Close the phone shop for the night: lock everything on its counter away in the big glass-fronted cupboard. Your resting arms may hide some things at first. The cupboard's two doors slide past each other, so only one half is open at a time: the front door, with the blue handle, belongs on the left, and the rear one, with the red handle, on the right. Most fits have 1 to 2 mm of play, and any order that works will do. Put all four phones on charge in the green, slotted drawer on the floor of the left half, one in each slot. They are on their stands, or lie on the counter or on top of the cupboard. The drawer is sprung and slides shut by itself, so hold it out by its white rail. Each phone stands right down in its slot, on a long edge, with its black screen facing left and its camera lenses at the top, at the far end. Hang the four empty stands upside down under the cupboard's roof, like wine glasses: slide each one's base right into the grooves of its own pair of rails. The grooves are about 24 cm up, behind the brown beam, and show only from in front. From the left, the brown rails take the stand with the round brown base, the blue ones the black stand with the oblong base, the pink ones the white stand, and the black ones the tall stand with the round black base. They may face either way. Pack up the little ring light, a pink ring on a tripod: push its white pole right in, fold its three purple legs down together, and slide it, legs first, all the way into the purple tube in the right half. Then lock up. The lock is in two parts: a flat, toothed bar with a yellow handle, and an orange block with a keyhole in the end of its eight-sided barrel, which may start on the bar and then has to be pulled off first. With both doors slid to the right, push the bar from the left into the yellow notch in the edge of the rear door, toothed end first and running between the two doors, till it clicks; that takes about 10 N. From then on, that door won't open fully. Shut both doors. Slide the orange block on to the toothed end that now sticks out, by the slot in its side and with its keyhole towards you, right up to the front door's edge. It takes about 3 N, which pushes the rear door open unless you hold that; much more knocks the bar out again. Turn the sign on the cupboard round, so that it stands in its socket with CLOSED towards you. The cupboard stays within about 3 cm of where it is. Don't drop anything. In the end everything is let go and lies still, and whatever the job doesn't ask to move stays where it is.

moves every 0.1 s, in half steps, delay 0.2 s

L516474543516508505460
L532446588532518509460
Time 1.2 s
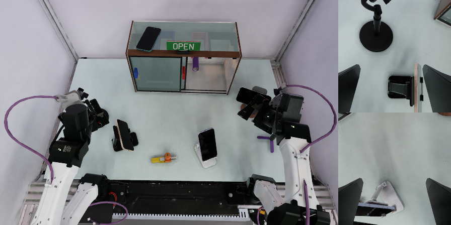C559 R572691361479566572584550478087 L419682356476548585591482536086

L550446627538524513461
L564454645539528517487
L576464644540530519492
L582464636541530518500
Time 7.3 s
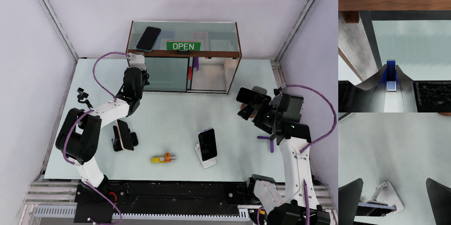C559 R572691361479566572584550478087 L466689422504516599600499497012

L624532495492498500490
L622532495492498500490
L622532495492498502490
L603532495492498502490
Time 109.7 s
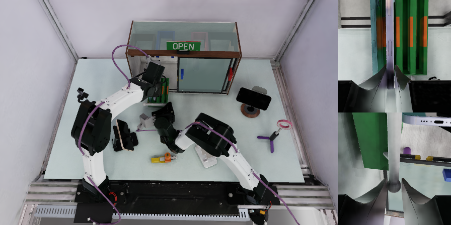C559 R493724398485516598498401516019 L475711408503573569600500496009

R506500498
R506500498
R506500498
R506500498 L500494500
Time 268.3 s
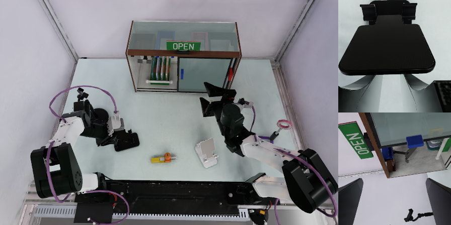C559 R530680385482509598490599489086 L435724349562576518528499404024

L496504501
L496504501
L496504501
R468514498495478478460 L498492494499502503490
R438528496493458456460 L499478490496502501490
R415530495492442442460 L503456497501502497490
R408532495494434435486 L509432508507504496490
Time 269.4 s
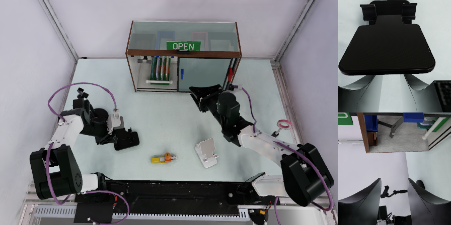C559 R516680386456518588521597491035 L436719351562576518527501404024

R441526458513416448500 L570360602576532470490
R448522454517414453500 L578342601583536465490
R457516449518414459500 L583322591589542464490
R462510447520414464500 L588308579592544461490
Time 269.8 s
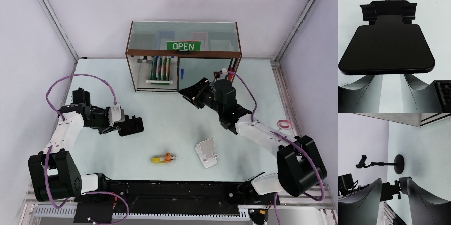C559 R507681383434528569545589508035 L442708362569566529519521404024

R469500449521418474500 L579326557580540467490
R474496451523422480500 L568350537564536471490
R474494458521430487500 L545384522548526481490
R471492461519438494500 L528408514538518486490
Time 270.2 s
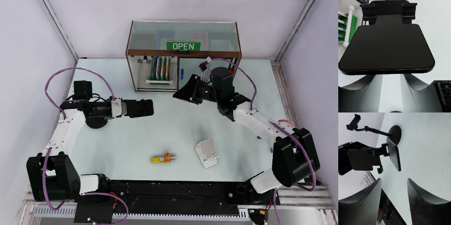C559 R501679379417532545550579535035 L452693371582547533509547412024

R465492482520456498500 L516426512530512489490
R461494502519472500500 L514432510527510492490
R455516504510482499500 L511432509527510492490
R448532495499486498500 L511434509525510492490
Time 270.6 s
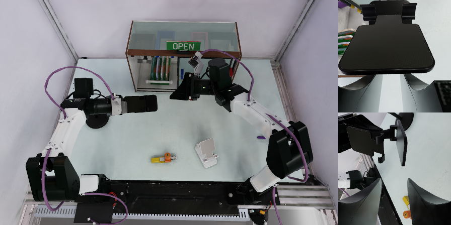C559 R497676376409531527541573555035 L455688373585542532506553415024

R459530490497488497500 L511440507523508493490
R475518495499492498500 L508456504517506495490
R489502504 L504478499509504495490
R494496506 L502496499
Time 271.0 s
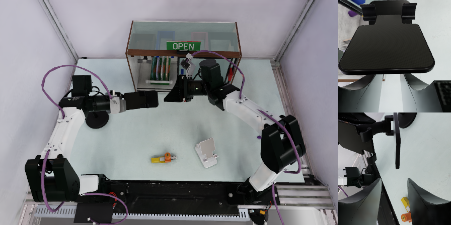C559 R491680376408532521538573557035 L457681374587537533505560420024

R493496504 L499504503
R495498504 L497508503
R495500504 L497508503
R496504501 L497508503
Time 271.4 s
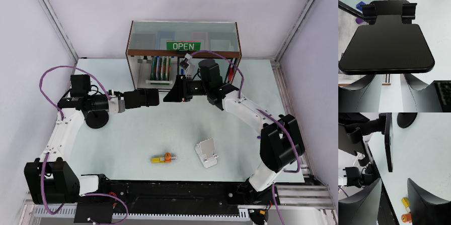C559 R491680376408532521538573557035 L458679373588534532505563422024

R498504501 L497508503
L497508503
L497508503
L499508503
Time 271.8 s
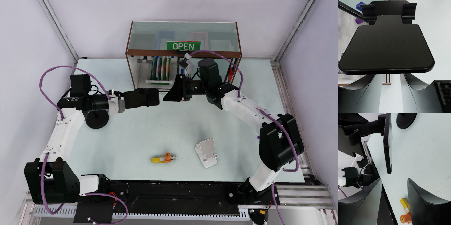C559 R490680377408532521538572558035 L458679373588534532505563422024

L498506501
L498504501
hold
hold
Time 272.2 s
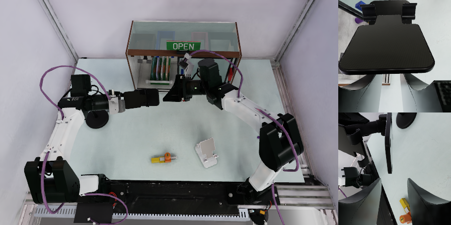C559 R490680376408532520538572558035 L458679374588534532505562422024

hold
R489496497502500499500
R478496496503502497500
R468498499
R466504506503504497500
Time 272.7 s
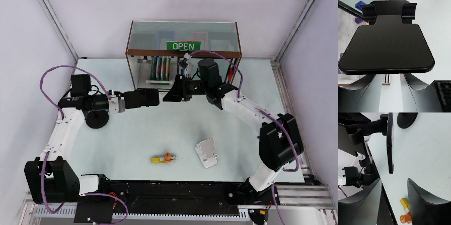C559 R490680376407532520537572559035 L458679374588534532505562422024

R473514515501508496500
R479518519499510496500
R483514520499510496500
R489508518499510498500
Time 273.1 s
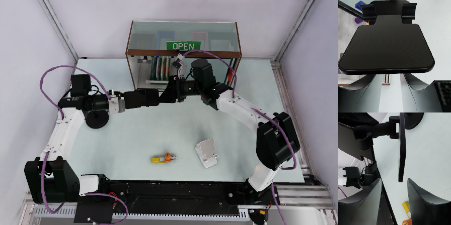C559 R484680375407532518536571561035 L458679374588534532505562422024

R489504518500510500500
R488504516498508501500
R484506516497508499500
R483508514496508499500
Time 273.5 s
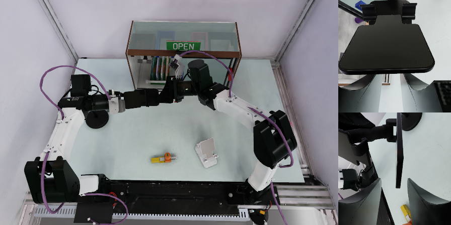C559 R482681376407532519536570562035 L458679374588534532505562422024

R489506512497508499500
R497504511497510499500
R500502513497510499500
R502502512497510499500
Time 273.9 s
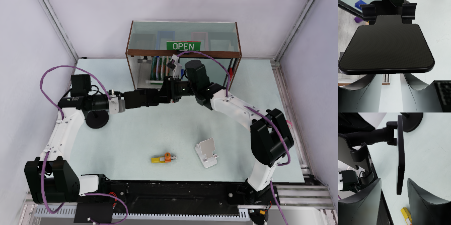C559 R480682376407532518536570562035 L457679374588534532505562422024

R501502510496508499465
R500502508497506499465
R500502506497504499479
R498498501500500500495
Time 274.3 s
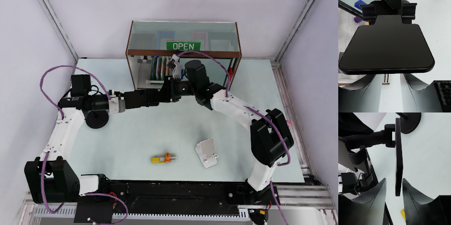C559 R480682377408533521538570560014 L457679374588534532505562422024

R500498500500500500495
R500498500500500500495
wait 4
L502500499500500500528
L502500499500500500528
L500500500500500500526
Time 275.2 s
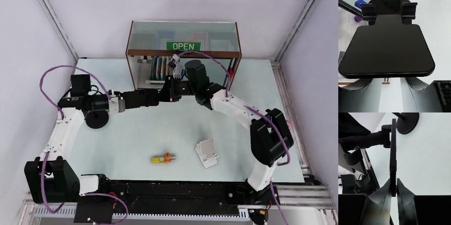C559 R480682378408533521539571559006 L457680374588534533505562422024

R499496498
R499492498
R499492498
R499492498
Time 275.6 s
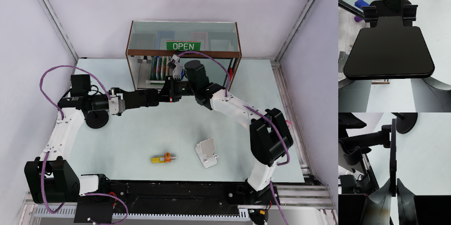C559 R480683378409534522540571558006 L457679374588534533505562422050

R499492498
R499492498
R499492498 L493496483498504501500
R499492498 L483492466497510499500
R499492498 L468482458497510497500
R499492498 L455480456494508495500
R499494498 L441494464485498498500
R499494498 L434506468476492503500
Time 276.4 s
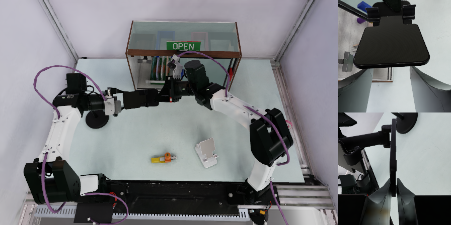C559 R480683378409534522540571558006 L454676372588534532503564424050

R493498530532506494495 L434508468464478505500
R485502559561514487495 L437502465456466507500
R480510576583520476495 L447498471456454512500
R479518586591524469495 L449494478455444516500
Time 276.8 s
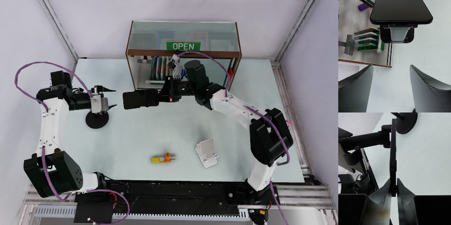C559 R479683378409534523541568561006 L442673371585537536508560420050

R486524588589528464495 L451488478456430514500
R495526592588530460495 L445484479457418511500
R503520591587534456495 L442486476459408502500
R510512587586534454495 L444488474463404495500
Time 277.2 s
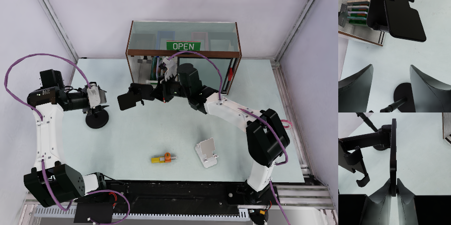C559 R475684385414531540550535579006 L436670368572549549525548416050

R514504579583536451495 L450496474467414489500
R518498572581538450495 L456506474471426486500
R526494563578540448495 L467518483476450489500
R531488557576542447495 L477524493481468493500
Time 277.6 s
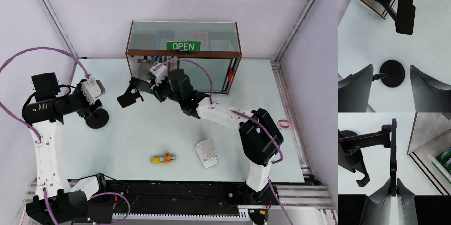C559 R473686392424529559560493580006 L430665363551555566557537426050

R538482549571544444495 L483524499487480498500
R545482543566546444495 L485522500489486499500
R551482530561548441495 L487520500492490500500
R555480522559552440495 L490520501494492502500
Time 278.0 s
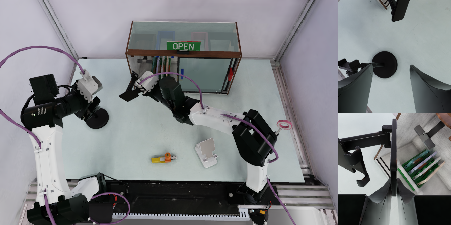C559 R473683397438522575561454564006 L428665362544557569568529433050

R560480511556554436495 L490518501494494502500
R565482501551556436495 L492516500496496501500
R569484487544560434495 L496506501
R573486477538562434495
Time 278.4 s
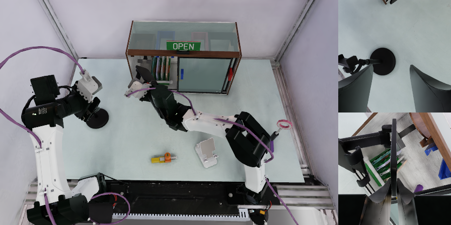C559 R475679397455513588553424538006 L427667362542559569570527434050

R573494467531562432495
R571500459523562432495
R566506456516558436495
R562512456511556440495
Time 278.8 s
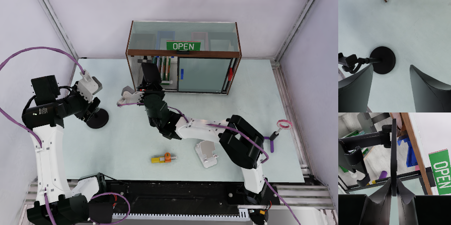C559 R480674393475503597534407512006 L426668362541560569570527434050

R552516471505548450495
R546520488501540458495
R533526517498526467495
R521526540495514472495
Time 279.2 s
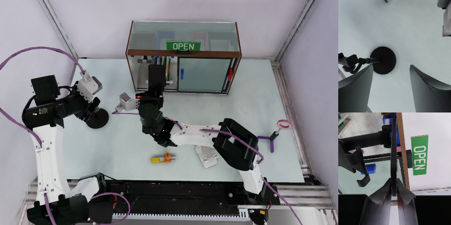C559 R484672387494499600513401500006 L426668362541560569570527435050

R519524548497512482495
R529526554496514487495
R527530540496514487495
R517532522494510487495
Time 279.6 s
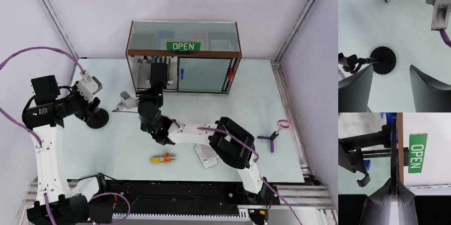C559 R485672391499498600506400498006 L426668362541560569570527435050

R509530510494508487495
R508528506495506489495
R508528506495506489495
R508530504494506487495
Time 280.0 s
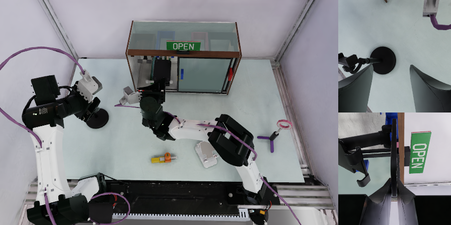C559 R487673394502498600505400498006 L426668362541560569570527435050

R507528502494506487495
R506522500495504489495
R508512500498504492495
R508504500
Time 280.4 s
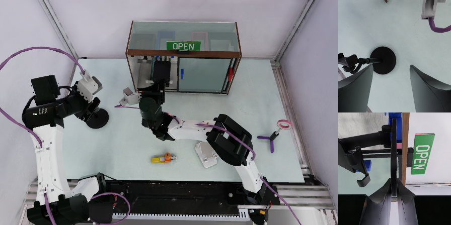C559 R487675395502500600502400500006 L426668362541560569570527435050

R508504500
R508504500
R506504500
R506504500
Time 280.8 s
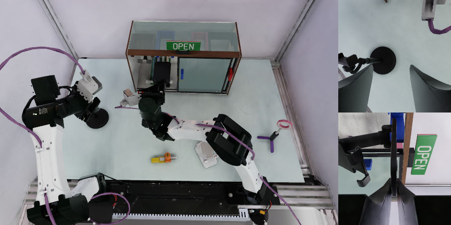C559 R487676395503500600499400500006 L426668362541560569570527435050

R504504501
R504504499
R502504499
hold
hold
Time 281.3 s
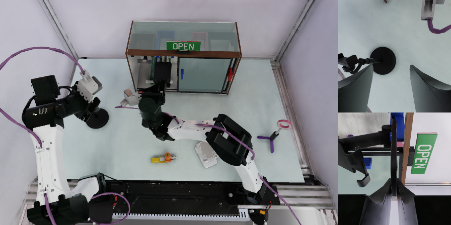C559 R488676395503500600499400500006 L426668362541559569570527434050

hold
hold
hold
R502500512
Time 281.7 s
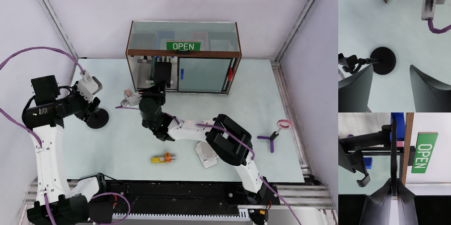C559 R488676395504500600500400500006 L426668362541559569570527434050

R500500521
R500500525
R496498526
R490490522
R485482519499494504495
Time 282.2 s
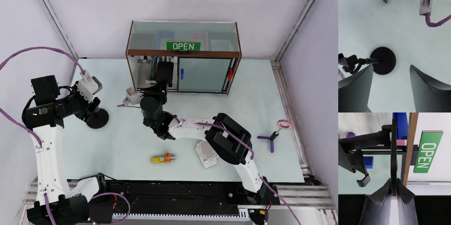C559 R490678397506501600498400501006 L426668362541559569570527434050

R482476522502492506495
R482476524501492504495
R484478522501494504495
R482484516501494504495
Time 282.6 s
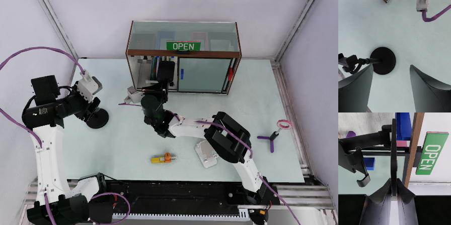C559 R490679399506501600498400501006 L426668362541559569570527434050

R480484510501494504495
R481482506501494504495
R481480506501494504495
R481478506501494504495
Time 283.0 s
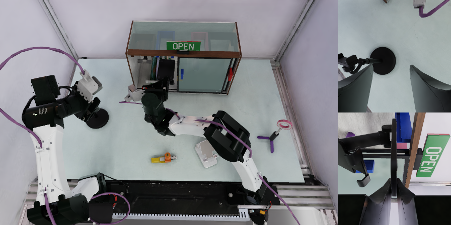C559 R491679401506501600498400501006 L426668362541559569570527434050

R484480503501494504495
R490490501
R494502500
R497502499
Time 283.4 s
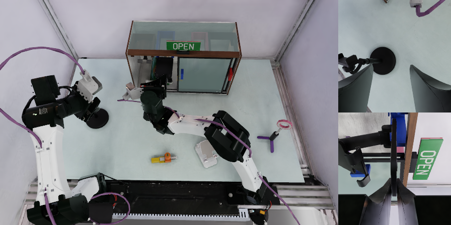C559 R489676402505500600499400500006 L426668362541559569570527434050

hold
hold
hold
hold
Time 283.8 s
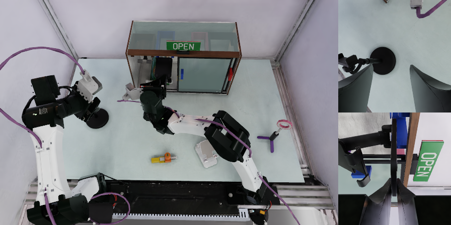C559 R488677402504501600499400501006 L427668362541559569570527434050

R501496504
R502496508499502503495
R502496512
R503496516
R504502520
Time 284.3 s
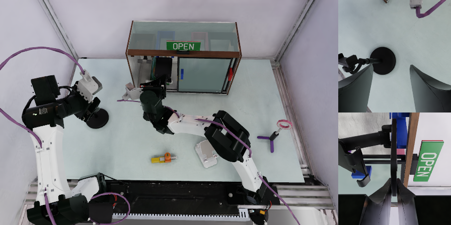C559 R488676402504501600500400501006 L427668362541559569570527434050

R505508523
R503510524
R501510525
R500508521
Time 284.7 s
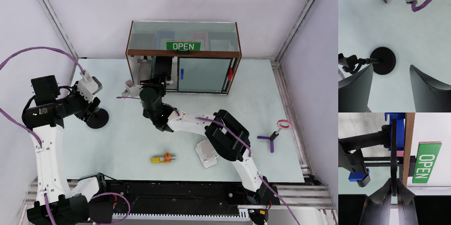C559 R488675404504501600501400501006 L427668362541559569570527434050

R502504520
R503504522
R502502520
R503502522
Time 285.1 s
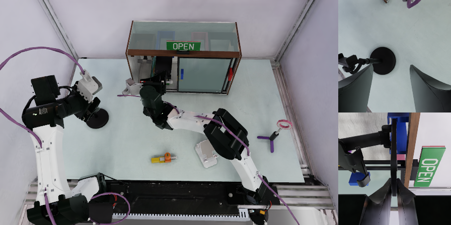C559 R488676407504502600500400502006 L427668362541559569570527434050

R503502522
R502502520
R501504523
R501504523
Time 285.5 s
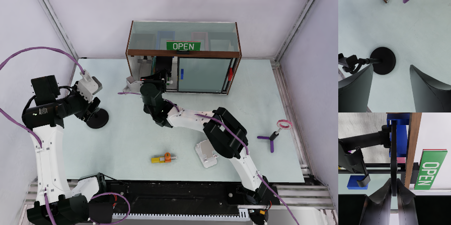C559 R489676410504502600500400502006 L427668362541559569570527434050

R500504521
R500504521
R500504521
R500504521
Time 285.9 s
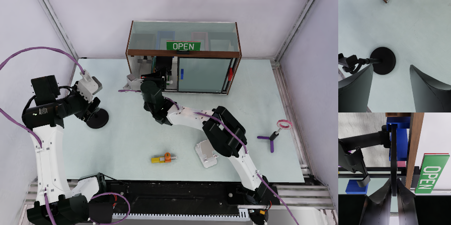C559 R489676412504502600501400502006 L427668362541559569570527434050

R501504523
R501504523
R500504521
R500504521
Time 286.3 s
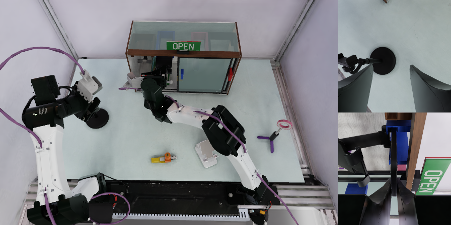C559 R489676415505502600501400502006 L427668362541559569570527434050

R500504521
R500504521
R500504521
R501502523
